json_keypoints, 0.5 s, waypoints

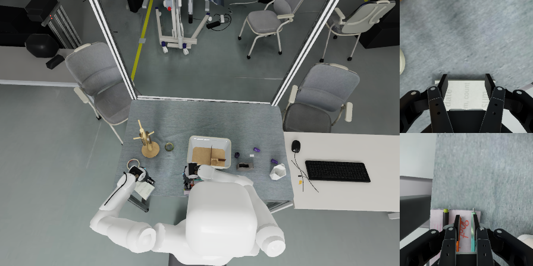R 317 95 64, -1 22 -97, 100 8 1, 24. L 331 327 44, 12 -7 -99, -53 -85 0, 61. Camera -19 35 1291, 48 -2 -88, 0 -100 2
{"right": {"points": [318.7, 68.3, 181.0, 295.4, 93.4, 63.9, 339.2, 96.8, 64.2]}, "left": {"points": [317.3, 335.7, 162.9, 309.8, 292.6, 44.0, 353.0, 361.1, 44.1]}}

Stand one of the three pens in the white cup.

{"right": {"points": [331.7, 70.9, 140.9, 306.8, 97.1, 24.3, 351.7, 100.6, 24.2]}, "left": {"points": [317.3, 335.8, 162.9, 310.2, 293.2, 44.1, 352.7, 360.6, 44.1]}}
